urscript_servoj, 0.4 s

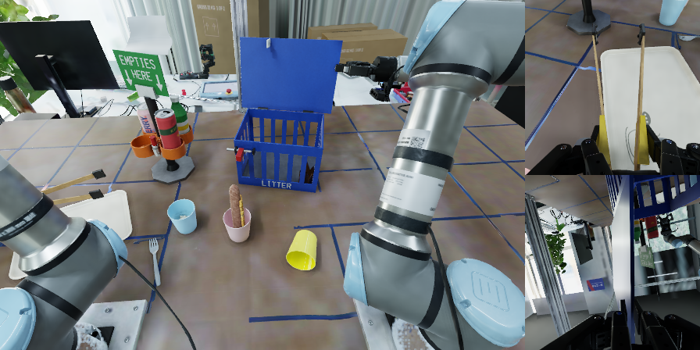R joints 61 -51 62 -8 -21 8, 675 -305 331, 15 99 2, -97 14 20, 13. L joints -24 -110 -107 -88 64 147, 395 639 89, 20 -64 -74, -95 -30 0, 52. Camera -144 -25 651, 73 -3 -68, -6 -100 -2
servoj([1.0651, -0.8897, 1.0762, -0.1414, -0.3699, 0.1316]) # right
rq_move(215) # right
servoj([-0.4229, -1.9236, -1.8711, -1.5296, 1.1115, 2.5679]) # left
rq_move(98) # left

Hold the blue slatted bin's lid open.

rq_move(216) # right
servoj([-0.2645, -1.8009, -2.1818, -1.3597, 1.1365, 2.6110]) # left
rq_move(101) # left
